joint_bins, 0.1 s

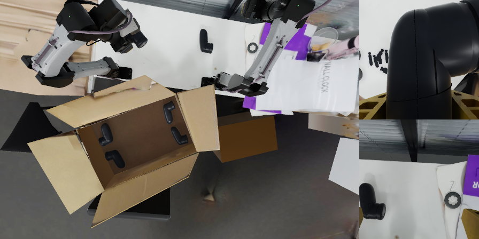R joints -13 77 97 -84 -6 -11, 274 -355 288, 45 1 -89, 0 -100 -1, 94. L joints -50 60 79 -93 -1 3, 109 184 244, 19 -20 -96, -79 -61 -2, 47. Camera -115 -35 942, -13 -7 -99, 11 -99 6

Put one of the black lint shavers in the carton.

128 128 128 128 128 128 255 113 131 136 128 129 127 8
